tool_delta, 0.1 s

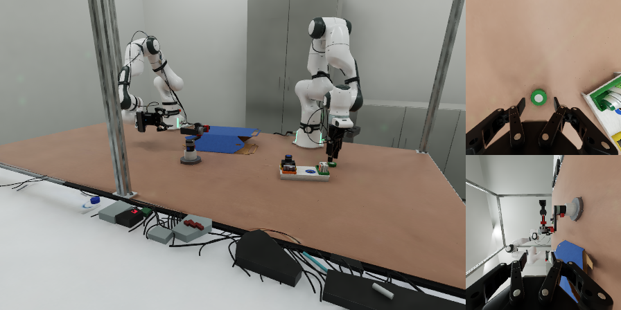R -356 309 1536, 93 -1 -36, 1 100 -1, 60. L 497 450 1269, -1 100 -1, -65 -1 -76, 70. Camera 487, 0 32 95, 100 0 0

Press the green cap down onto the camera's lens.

R500500500500500500499 L500497512501500500499
